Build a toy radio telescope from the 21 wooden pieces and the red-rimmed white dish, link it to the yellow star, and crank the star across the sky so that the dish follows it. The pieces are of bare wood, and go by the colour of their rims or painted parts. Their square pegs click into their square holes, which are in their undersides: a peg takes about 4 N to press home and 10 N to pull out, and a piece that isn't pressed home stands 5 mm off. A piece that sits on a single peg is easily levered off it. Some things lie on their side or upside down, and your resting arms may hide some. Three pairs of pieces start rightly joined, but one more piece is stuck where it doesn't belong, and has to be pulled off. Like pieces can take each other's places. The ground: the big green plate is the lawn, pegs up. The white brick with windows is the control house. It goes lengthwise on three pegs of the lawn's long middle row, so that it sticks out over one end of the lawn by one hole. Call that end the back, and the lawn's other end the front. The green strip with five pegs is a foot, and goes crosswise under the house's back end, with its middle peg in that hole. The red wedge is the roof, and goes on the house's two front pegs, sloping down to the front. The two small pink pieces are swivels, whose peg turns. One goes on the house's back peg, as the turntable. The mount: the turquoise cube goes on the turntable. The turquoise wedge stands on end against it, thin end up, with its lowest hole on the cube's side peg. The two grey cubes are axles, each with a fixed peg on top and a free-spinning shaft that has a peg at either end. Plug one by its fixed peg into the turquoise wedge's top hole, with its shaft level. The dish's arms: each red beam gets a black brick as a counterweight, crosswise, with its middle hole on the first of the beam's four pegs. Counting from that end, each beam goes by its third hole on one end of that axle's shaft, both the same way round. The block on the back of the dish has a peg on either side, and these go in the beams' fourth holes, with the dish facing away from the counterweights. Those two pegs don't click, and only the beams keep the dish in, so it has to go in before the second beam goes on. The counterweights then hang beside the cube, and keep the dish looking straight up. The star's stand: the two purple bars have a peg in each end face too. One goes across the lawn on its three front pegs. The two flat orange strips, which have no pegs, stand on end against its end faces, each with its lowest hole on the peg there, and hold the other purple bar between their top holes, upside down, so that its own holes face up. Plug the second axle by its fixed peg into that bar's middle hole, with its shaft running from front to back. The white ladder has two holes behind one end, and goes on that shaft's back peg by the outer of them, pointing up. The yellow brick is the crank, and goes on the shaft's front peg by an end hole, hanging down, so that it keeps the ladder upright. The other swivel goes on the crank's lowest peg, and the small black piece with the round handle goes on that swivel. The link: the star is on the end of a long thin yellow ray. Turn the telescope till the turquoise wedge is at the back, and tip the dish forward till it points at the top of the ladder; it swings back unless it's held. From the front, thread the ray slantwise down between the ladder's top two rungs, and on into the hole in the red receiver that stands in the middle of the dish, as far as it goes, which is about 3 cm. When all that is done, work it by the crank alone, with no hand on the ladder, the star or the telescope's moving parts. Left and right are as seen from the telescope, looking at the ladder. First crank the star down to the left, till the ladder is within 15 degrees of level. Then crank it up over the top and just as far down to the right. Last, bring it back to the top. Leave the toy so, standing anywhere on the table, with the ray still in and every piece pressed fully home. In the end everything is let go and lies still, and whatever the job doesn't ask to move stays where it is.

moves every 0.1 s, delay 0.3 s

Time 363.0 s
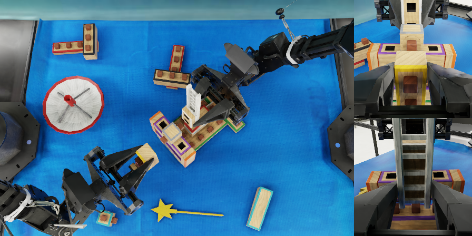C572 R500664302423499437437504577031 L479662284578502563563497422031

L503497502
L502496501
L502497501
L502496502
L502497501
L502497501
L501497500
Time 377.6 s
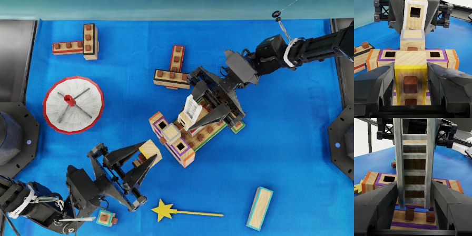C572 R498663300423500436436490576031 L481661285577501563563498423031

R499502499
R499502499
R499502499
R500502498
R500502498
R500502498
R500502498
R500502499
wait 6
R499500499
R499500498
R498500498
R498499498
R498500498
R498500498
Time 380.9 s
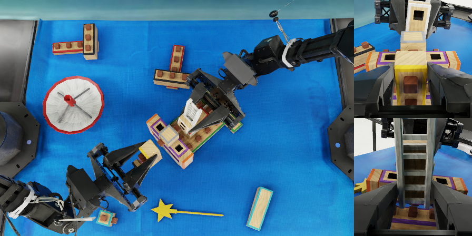C572 R499664300425501434434490574031 L481661285577501563563498423031

R497497501
R496498500
R496497500
R497498501
R498498503
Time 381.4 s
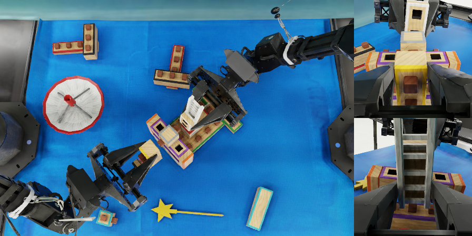C572 R499664300425502433434490574031 L481661285577501563563498423031

R499498504
R500499505
R500499505
R501499505
R501499505
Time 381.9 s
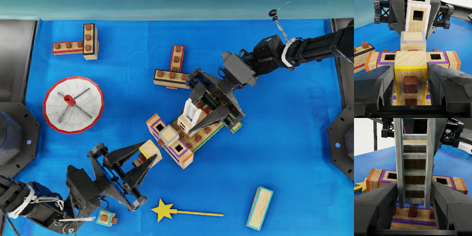C572 R498664299425501434434491574031 L481661285577501563563498423031

R500499505
R500499504
R501499503
R500499502
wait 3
R499499499498500499490
R498498499497500498490
R498499499498500498490
R498499498
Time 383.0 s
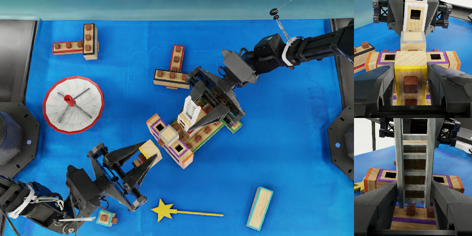C572 R498664300425501434434492575031 L481661285577501563563498423031

R497499497
R497499497
R497499496
R498500495
R498500494
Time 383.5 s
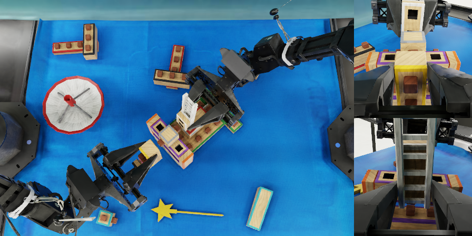C572 R497664301424501435435494576031 L481661285577501563563498423031

R498500494
R498500494
R498500494
R498500494
R497500493
R498500494
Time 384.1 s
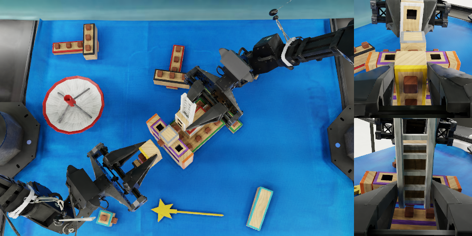C572 R497664300424501435435494576031 L481661285577501563563498423031

R498500494
R499501495
R499500496
R499500495
R499500495
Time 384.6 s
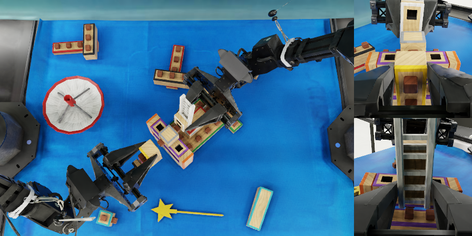C572 R496663299424501435435494576031 L481661285577501563563498423031

R499501496
R500501498
R500501498
hold
R500501498
R500501498
R500501498
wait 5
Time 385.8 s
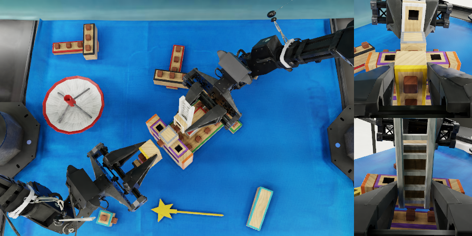C572 R496663299424501434435494575031 L481661285577501563563498423031

hold
R503500503
R506500506
R510501510
R512501513
R513501515
R510501513
R505500507
R501500502
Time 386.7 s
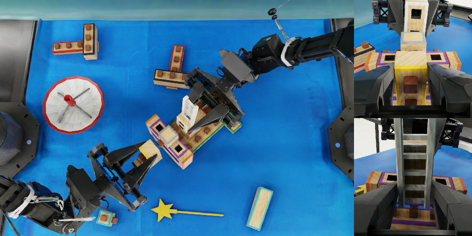C572 R498664300426501433433494574031 L481661285577501563563498423031

R499500500
R497500499
R497500499
R498500500
R499500502
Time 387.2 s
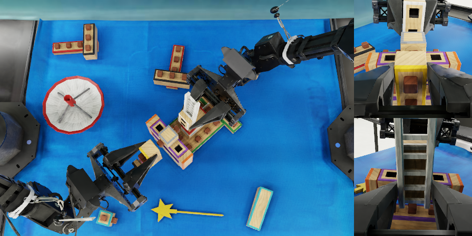C572 R498664300425501434434494575031 L481661285577501563563498423031

R499499504
R500500505
R500500504
R500500504
R500500504
R500500504
R501500503
R500500502
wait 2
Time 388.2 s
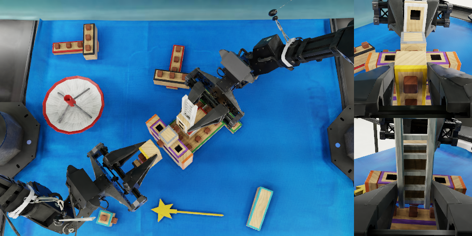C572 R497664300425501434434495575031 L481661285577501563563498423031

hold
R500500499498500498490
R499500499497500497490
R498500499498500497490
R498500498
R498499498
R498499497
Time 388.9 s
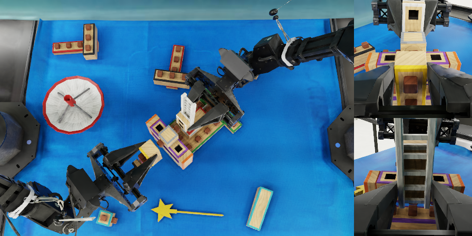C572 R497664300424502435435498576031 L481661285577501563563498423031

R498498497
R498498496
R498498495
R498498495
R497499495
R497498495
R497499495
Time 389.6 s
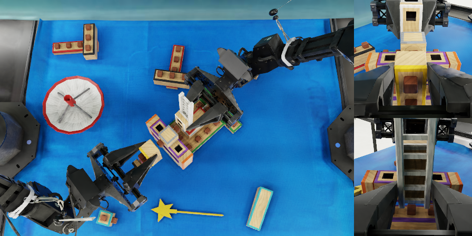C572 R497664300424502435435498576031 L481661285577501563563498423031

R498500495
R498500496
R499500497
R499500497
R499500497
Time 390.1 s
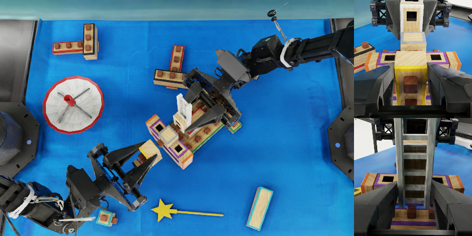C572 R496664299424502435435498576031 L481661285577501563563498423031

R499500498
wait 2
R503500502
R507500505
R510500508
R513500511
R513500512499500500490
R510499509
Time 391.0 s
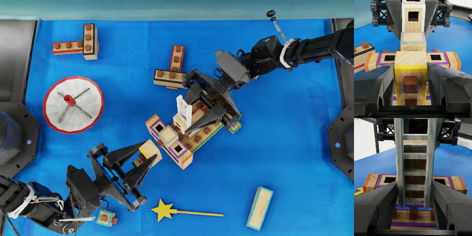C572 R496664299425502434434498575031 L481661285577501563563498423031

R505499503
R501500499
hold
R499501498
R497501496
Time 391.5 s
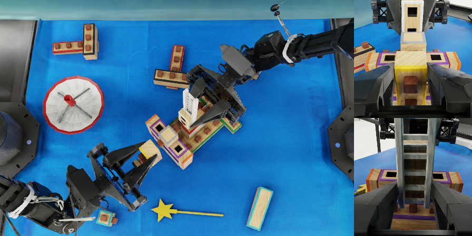C572 R499663301425501433433498575031 L481661285577501563563498423031

R497501496
R498501497
R499501499
hold
hold
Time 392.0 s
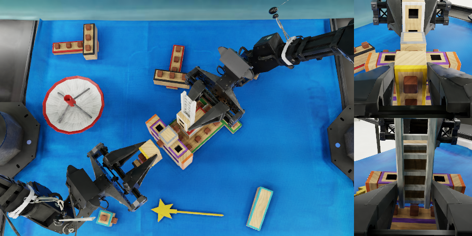C572 R497664300425501433433498575031 L481661285577501563563498423031

hold
R500501500
R499501499
R499501498501500499490
R499501498
R499500499
R499499499
R499499499
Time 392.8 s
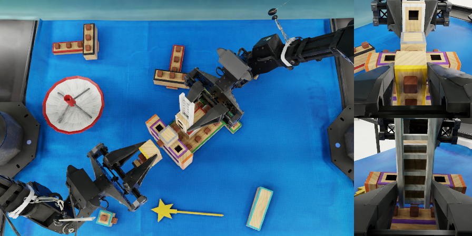C572 R497664299425502434434498575031 L481661285577501563563498423031

R499499499
R498499499
R498499499
R498499499
hold
R498499499
R498499499
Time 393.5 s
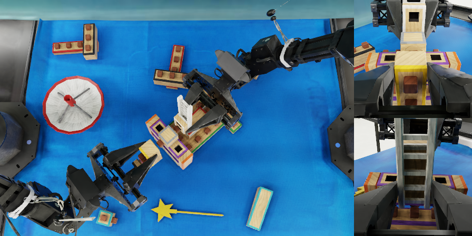C572 R496664298425503434434498575031 L481661285577501563563498423031

R498499499
R499500498
hold
hold
hold
